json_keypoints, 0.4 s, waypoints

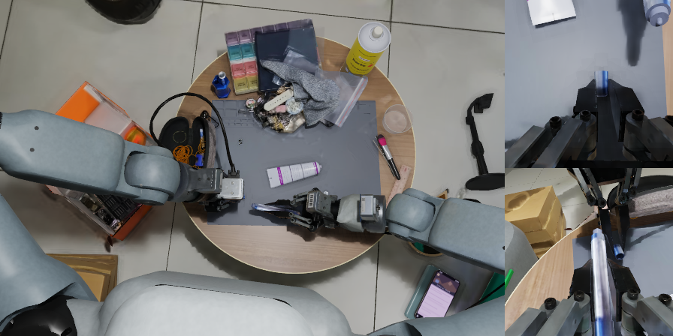R 226 -46 67, -3 93 -37, 100 -1 -10, 13. L 249 24 28, 4 -47 -88, -100 -9 0, 12. Camera 142 -20 1064, 17 2 -99, 12 -99 0
{"right": {"points": [229.3, -157.4, 111.4, 209.5, -45.8, 68.7, 242.3, -46.1, 65.5]}, "left": {"points": [245.0, 80.6, 133.2, 233.8, 22.3, 27.7, 265.2, 25.0, 27.6]}}

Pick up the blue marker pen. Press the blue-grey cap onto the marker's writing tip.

{"right": {"points": [229.4, -157.3, 117.5, 220.2, -47.7, 68.5, 240.1, -48.2, 67.7]}, "left": {"points": [260.0, 77.7, 155.9, 241.8, 21.9, 50.7, 261.6, 23.4, 48.4]}}
